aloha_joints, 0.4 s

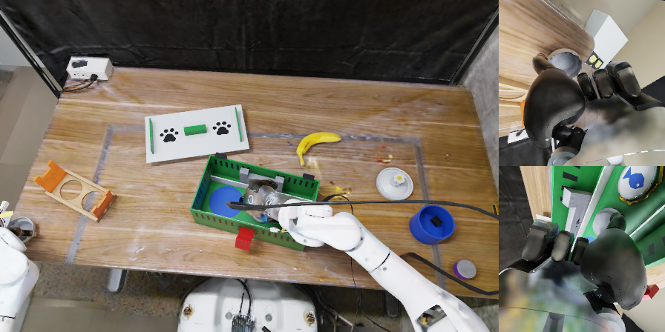R joints -32 -42 -42 -118 -76 32 38, 490 -33 77, 43 -26 -86, -51 -86 1, 72, tips -36 -121 242, -34 -206 243, -7 -144 142, 13 -146 137, 32 -150 128. L joints 80 49 -15 -104 46 53 -39, 381 666 41, 1 0 -100, 27 96 0, 90, tips -45 119 233, -47 225 233, -12 153 144, 5 159 133, 24 162 123. Camera 111 -8 1038, 46 2 -89, 5 -100 0
[1.388, 0.852, -0.255, -1.807, 0.800, 0.918, -0.679, 0.94, -0.045, 0.119, 0.233, -0.047, 0.225, 0.233, -0.012, 0.153, 0.144, 0.005, 0.159, 0.133, 0.024, 0.162, 0.123, -0.555, -0.740, -0.741, -2.056, -1.321, 0.558, 0.667, 0.75, -0.036, -0.121, 0.242, -0.034, -0.206, 0.243, -0.007, -0.144, 0.142, 0.013, -0.146, 0.137, 0.032, -0.150, 0.128]

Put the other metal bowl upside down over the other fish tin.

[1.377, 0.836, -0.240, -1.784, 0.799, 0.907, -0.655, 0.97, -0.045, 0.120, 0.233, -0.047, 0.225, 0.233, -0.012, 0.153, 0.144, 0.005, 0.159, 0.133, 0.024, 0.162, 0.123, -0.539, -0.744, -0.726, -2.078, -1.286, 0.567, 0.703, 0.78, -0.036, -0.121, 0.242, -0.034, -0.205, 0.243, -0.007, -0.144, 0.142, 0.013, -0.146, 0.137, 0.032, -0.150, 0.128]
